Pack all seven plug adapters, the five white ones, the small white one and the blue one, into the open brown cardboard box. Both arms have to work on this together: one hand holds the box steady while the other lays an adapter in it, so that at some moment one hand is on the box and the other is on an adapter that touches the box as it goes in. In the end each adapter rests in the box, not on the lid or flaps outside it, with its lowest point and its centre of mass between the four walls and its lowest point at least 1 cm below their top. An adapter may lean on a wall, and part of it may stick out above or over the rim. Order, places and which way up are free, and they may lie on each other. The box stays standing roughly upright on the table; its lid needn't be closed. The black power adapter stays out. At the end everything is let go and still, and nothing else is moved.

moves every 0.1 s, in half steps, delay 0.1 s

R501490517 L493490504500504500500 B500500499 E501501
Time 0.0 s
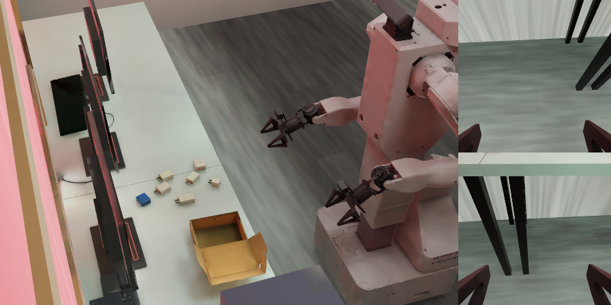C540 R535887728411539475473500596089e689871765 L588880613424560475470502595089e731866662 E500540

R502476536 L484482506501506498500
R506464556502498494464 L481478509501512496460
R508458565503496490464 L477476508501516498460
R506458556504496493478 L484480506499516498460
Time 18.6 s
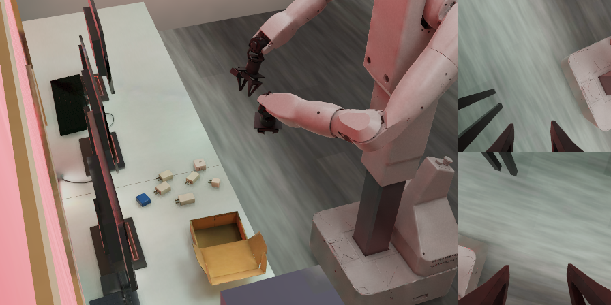C540 R515865779473594479439500580053e616764832 L536857700507591542599497490032e607780603 E500540

B516512512
B516512512
B516512512
B516512512
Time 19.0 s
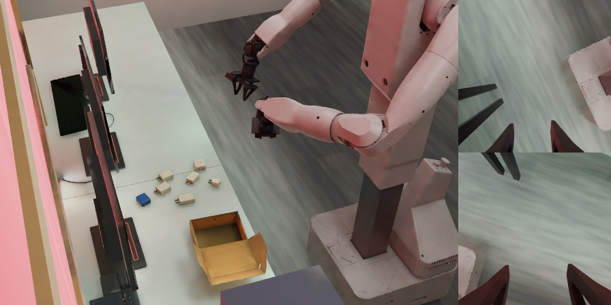C540 R510865771474594478437500578053e610764827 L533857693506591542600497493032e606780598 E500540

B516512512
B516512512
B516512512
B516512512
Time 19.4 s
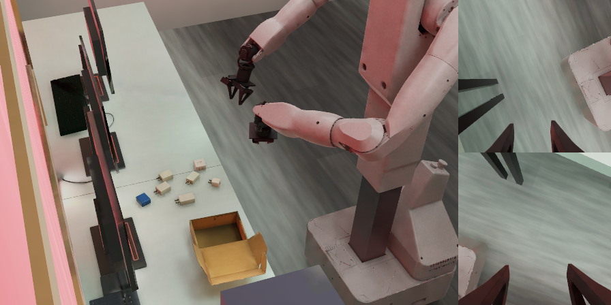C540 R505865763474594478435500576053e604764821 L530857686505591542600497495032e606780592 E500540

B516512512
B516512512
B516512512
B516512512
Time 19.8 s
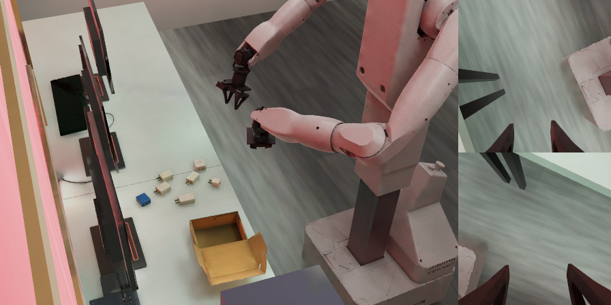C540 R500865755475594477434500575053e597764816 L528857678504591542600497498032e605780587 E500540

B516512512
B516512512
B516512512
B516512512
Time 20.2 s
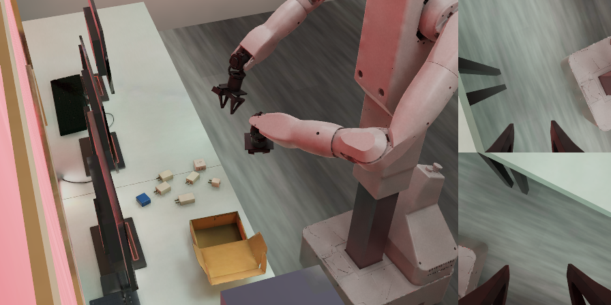C540 R496865747475594477432500573053e592764810 L525857671503591542600497500032e605780581 E500540

B516512512
B516512512
B516512512
B516512512
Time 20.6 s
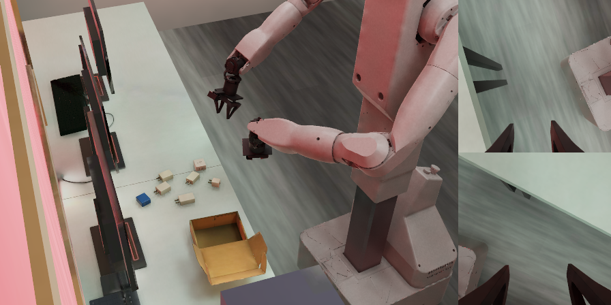C540 R492865739476594476430500571053e586764804 L523857663502591542600497503032e605780576 E500540

B516512512
B516512512
B516512512
B516512512
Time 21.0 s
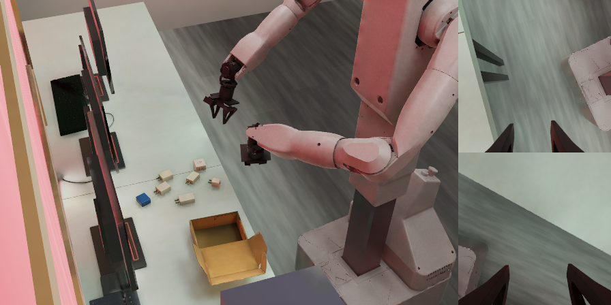C540 R488865730477594475428500569053e580764798 L521857656501591542600497505032e606780570 E500540

B516512512
B516512512
B516512512
B516512512
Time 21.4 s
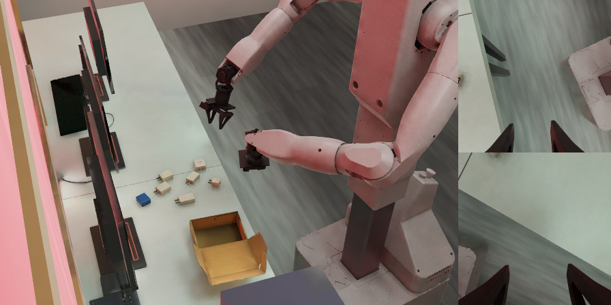C540 R484865722477594475426500568053e575764792 L519857648499591542600497508032e606780565 E500540

B516512513
B516512512
B516512512
B516512512
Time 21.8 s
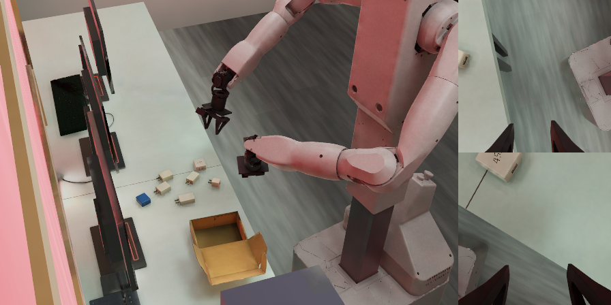C540 R481865713478594474424500566053e569764785 L518857640498591542599497511032e607780560 E500540

B516512512
B516512513
B516512513
B516512512
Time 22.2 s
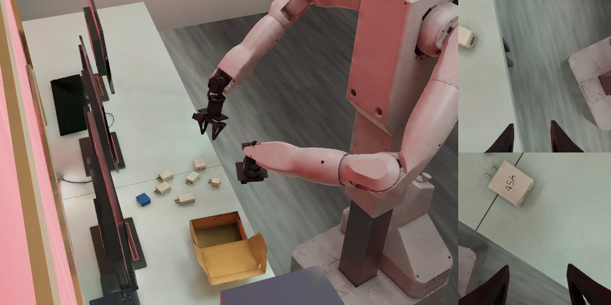C540 R478865704479594474423500564053e564764779 L516857632497591542599497513032e607780554 E500540

B516512512
B516512512
B516512512
B516511512
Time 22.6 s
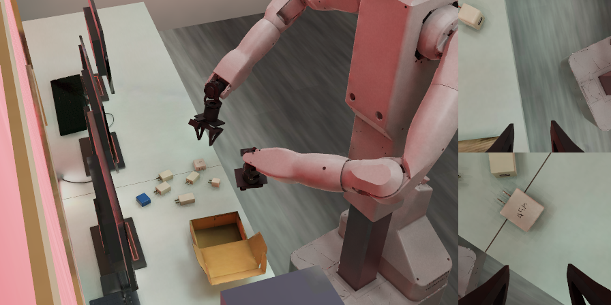C540 R475865696479594473421500562053e559764772 L515857625496591542599497516032e608780549 E500540

B516511512
B516511512
B516512512
B516512512
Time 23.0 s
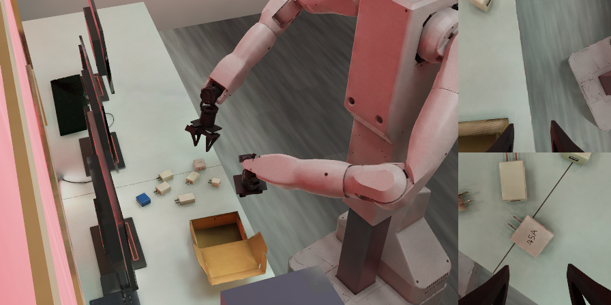C540 R472865687480594472420500560053e555764766 L514857617495591542598497518032e609780543 E500540

B516512512
B516512512
B516512512
B516512512
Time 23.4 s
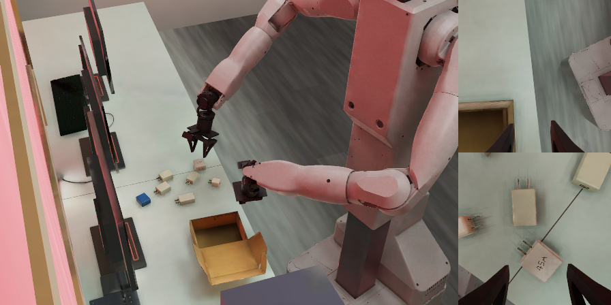C540 R469865678481594472418500558053e550764759 L514857609494591542598497521032e610780538 E500540

B516512512
B516512512
B516512512
B512508509
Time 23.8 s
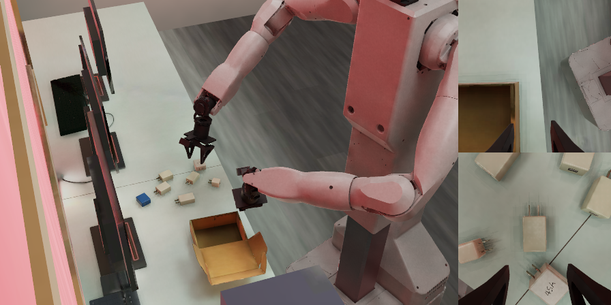C540 R467865669481594471417500555053e546764752 L513857601493591542597497523032e611780533 E500540

B508505505
B505503502
hold
hold
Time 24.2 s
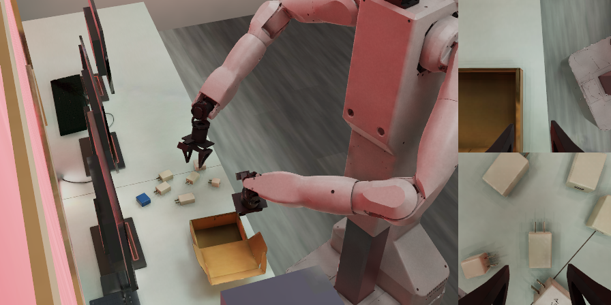C540 R466865664482594471416500554053e543764748 L513857597492591541597497524032e612780530 E499541

hold
hold
E280598
E280598
E312556
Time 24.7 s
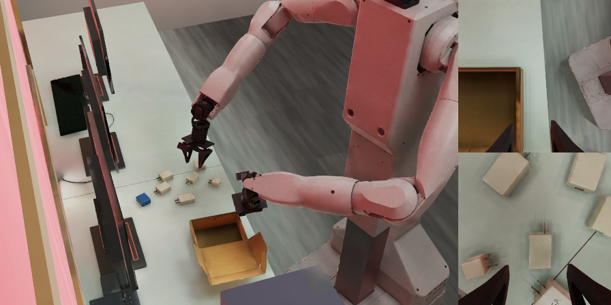C540 R466865664482594471416500554053e543764748 L513857597492591541597497524032e612780530 E489550

E384509
E456500
hold
hold
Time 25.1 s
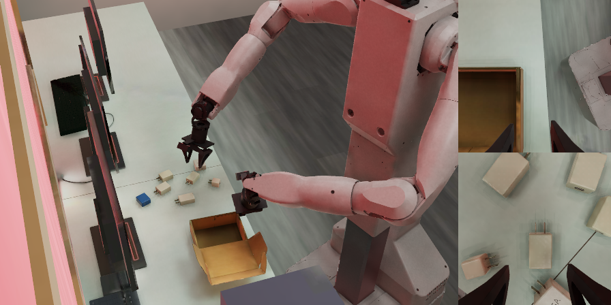C540 R466865664482594471416500554053e543764748 L513857597492591541597497524032e612780530 E456560

hold
R501510506502498498500 L488504503
R501520512 L478512506
R495534508 L475528508498500500500
R494542499 L479540512
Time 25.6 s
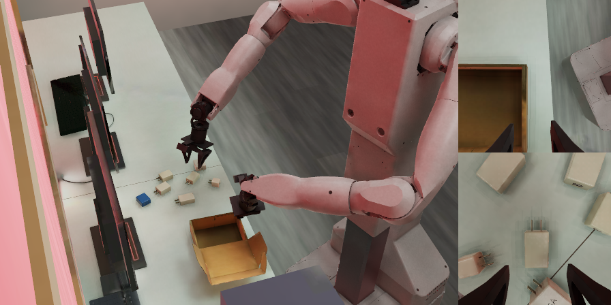C540 R465868666482594473416500554053e543765747 L510859596492591541597497525032e610780532 E456560

R491542489 L489546509498500500500
R494538480e489522471 L498548504
R492530483e488516475 L503542506
R489522485 L502538502
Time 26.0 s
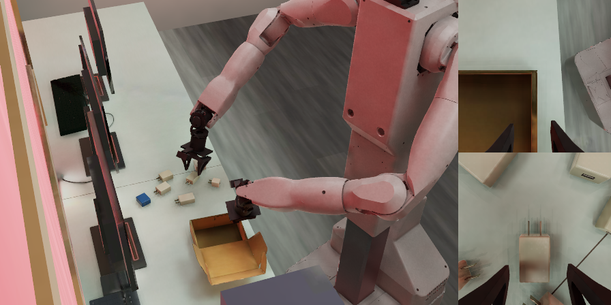C540 R465877666483595473415500553053e542769743 L508867597492591540597497525032e607782537 E456560

R485514487 L500528502
R491514487 L500522504
R501514492 L500516504
R503512494 L500512502
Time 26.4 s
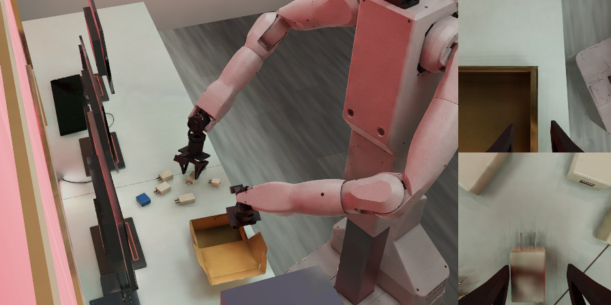C540 R462880664482594473416499554053e541771740 L508872597492591540597497525032e607784539 E456560

R502504496500500498495 L500504502498500500495
R500500496502500500495 L498500502498500500495
R500498496500500500490 L498498502500500500490
R502498496500500500490 L500498504500500502490
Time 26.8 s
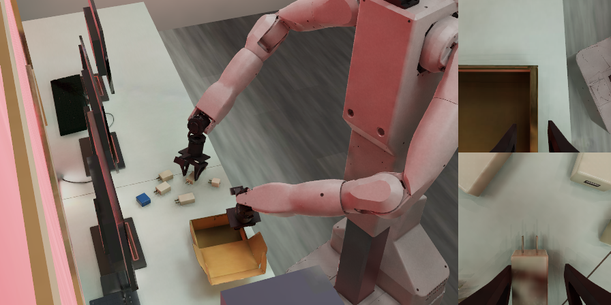C540 R462881664482594473416499554046e541772739 L508874597493591540597497525025e607784540 E456560

R504500496500500500490 L500500500500500500490
R504500496500500498490 L500500500500500500491
R504500498500500500490 L500498500500500500492
R500498498500500500490 L500498502500500500494
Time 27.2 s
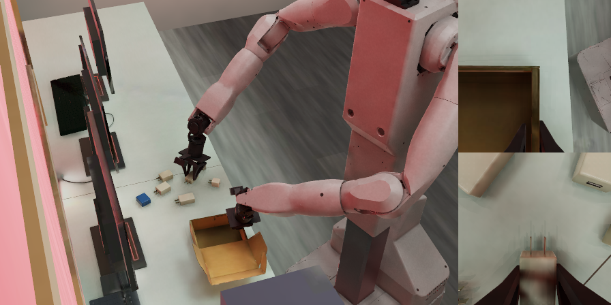C540 R462881663482595473416500554032e541773739 L508874597492591540597497525009e607784540 E456560

R502498500500500500490 L500498500500500500495
R500498500500500500495 L500498500500500500495
R500498500500500500495 L502496502500500500495
R500498500500500500495 L502496502500500500505
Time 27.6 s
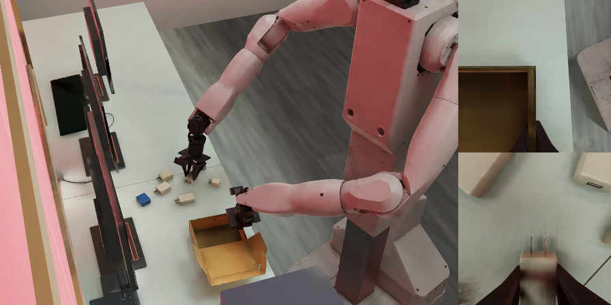C540 R462881663482595473416500554031e541773739 L508874597492591540597497525006e607784540 E456560

R502478500500500500505 L500498500
R502458500
R501436494500496500500
R494424499502492502500e472438530
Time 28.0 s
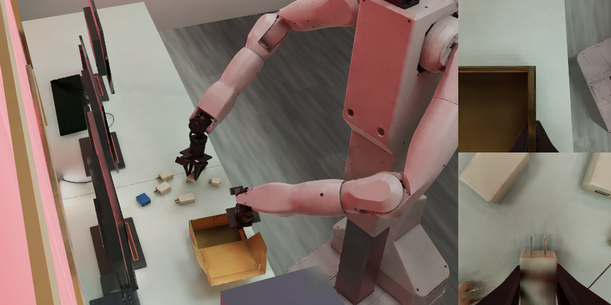C540 R464878660483594472415501553031e541771740 L508874597492591540597497525006e607784540 E456560

R490428499502492502500e470438527
R494438478502486502500
R502448454500480502500
R508448433498476502500
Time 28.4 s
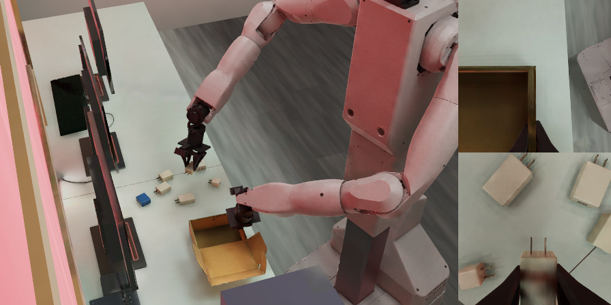C540 R463866659485595472412500547031e537763744 L508874597492591540597497525006e607784540 E456560

R504462453498484500500
R498476454500484502500
R501488444500480502500
R506486423498478500500e469506463
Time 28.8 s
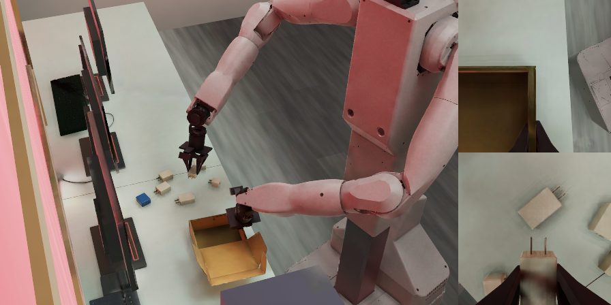C540 R467862649489595470406500535031e533762741 L508874597492591540597497525006e607784540 E456560

R499482438496486502500e473502470
R499482438498484502500
R498484432498480502500
R507488417498476502500
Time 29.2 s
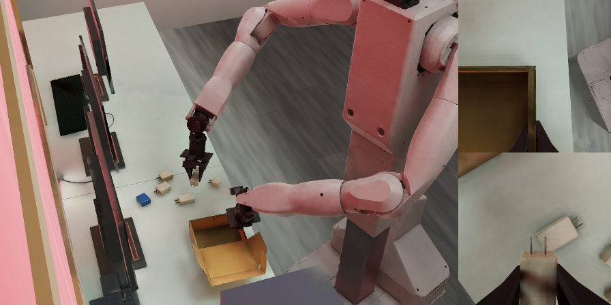C540 R469861638493595469403500522031e529764735 L508874597492591540597498525006e607784540 E456560

R503488436496484502500
R503486440498486500500
R505490437500482500500
R506492425498476502500
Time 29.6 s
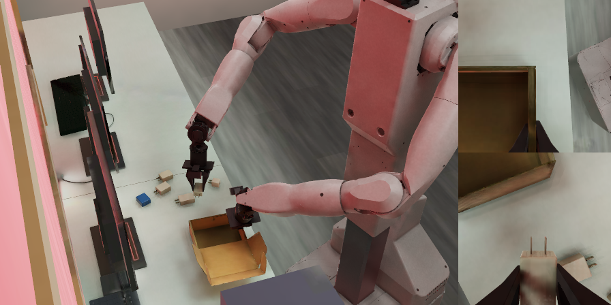C540 R472862625498595468400501509031e526768728 L508874597492591540597498525006e607784540 E456560

R501486436496484502500
R503484436496484502500
R509492435498480500500
R514498427500478500500
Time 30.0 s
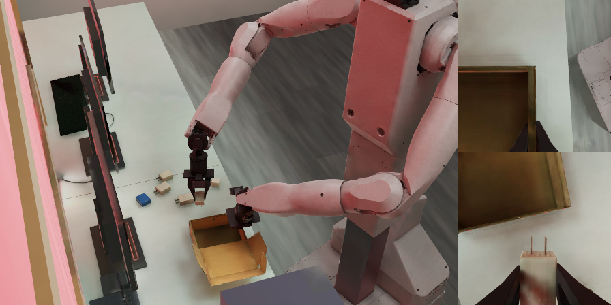C540 R474861614502595468400501496031e522771719 L508874597492591540597498525006e607784540 E456560

R505488435496486500500
R505484435496486500500
R505492445498486500500
R502498452500488502500
